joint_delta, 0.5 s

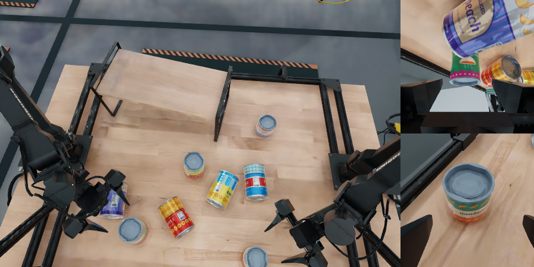R joints 49 84 24 22 16 12, -233 -195 71, -40 70 -59, 87 49 0, 80. L joints -50 60 24 -9 -16 -14, -195 245 100, -37 -63 -69, 86 -51 1, 80. Camera -283 20 810, 45 2 -89, 7 -100 2

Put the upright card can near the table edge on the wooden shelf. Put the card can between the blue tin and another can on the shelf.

R496541520512488497500 L501529507515506500500
